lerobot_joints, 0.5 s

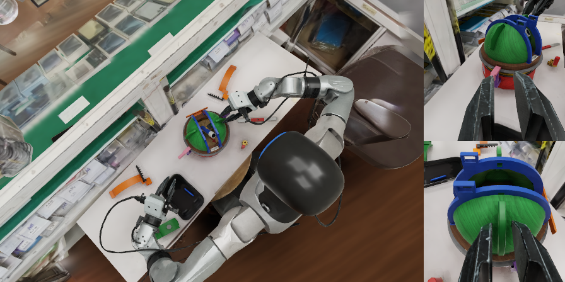R joints -33 -70 33 -28 57 26 30, 255 -51 141, 25 82 -51, 96 -30 0, 15. L joints -17 102 -69 0 -92 -57 -63, 214 201 157, 44 -88 -16, -89 -45 1, 14. Camera 82 155 919, 18 -16 -97, -67 -74 0
{"right_j1.pos": -33.4, "right_j2.pos": -69.6, "right_j3.pos": 33.2, "right_j4.pos": -27.7, "right_j5.pos": 57.4, "right_j6.pos": 26.1, "right_j7.pos": 30.1, "right_grip.pos": 18, "left_j1.pos": -16.6, "left_j2.pos": 102.5, "left_j3.pos": -69.3, "left_j4.pos": -0.3, "left_j5.pos": -92.3, "left_j6.pos": -56.9, "left_j7.pos": -63.0, "left_grip.pos": 18}

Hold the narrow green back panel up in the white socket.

{"right_j1.pos": -30.3, "right_j2.pos": -74.8, "right_j3.pos": 29.8, "right_j4.pos": -27.4, "right_j5.pos": 59.2, "right_j6.pos": 22.0, "right_j7.pos": 34.0, "right_grip.pos": 18, "left_j1.pos": -16.6, "left_j2.pos": 102.5, "left_j3.pos": -69.3, "left_j4.pos": -0.3, "left_j5.pos": -92.3, "left_j6.pos": -56.9, "left_j7.pos": -63.0, "left_grip.pos": 17}
